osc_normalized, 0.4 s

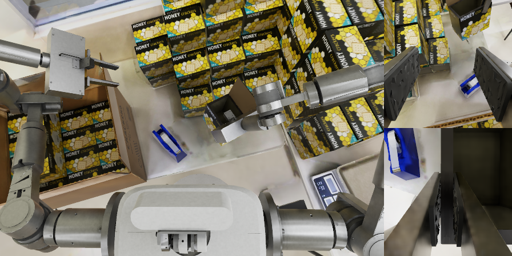R 328 -101 273, 22 34 -91, 50 -84 -20, 7. L 419 231 514, 12 -71 -69, -99 -7 -10, 46. Camera 52 -37 1179, 29 5 -95, 0 -100 -5

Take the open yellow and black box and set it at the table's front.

[0.268, -0.484, -0.589, -0.156, -0.119, -0.309, 1.00, 0.000, 0.000, 0.000, 0.000, 0.000, 0.000, 0.03]
